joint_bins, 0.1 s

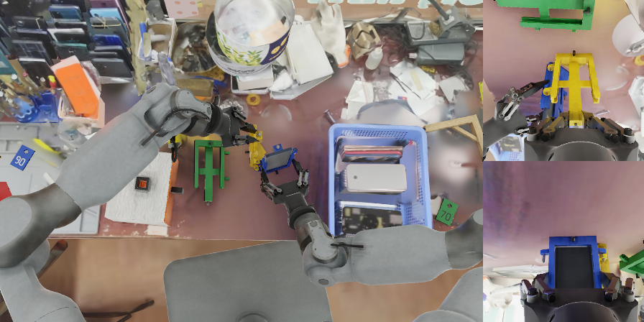R joints -21 38 -75 112 -116 -21 -64, 445 -130 64, 87 12 -48, -13 99 0, 79. L joints -11 -63 62 -74 144 -20 -51, 499 -82 152, -8 -61 -79, 99 -14 0, 20. Camera 177 11 1228, 24 -4 -97, -18 -98 0

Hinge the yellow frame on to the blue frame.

128 128 128 128 128 128 128 110 128 126 128 132 128 131 124 0
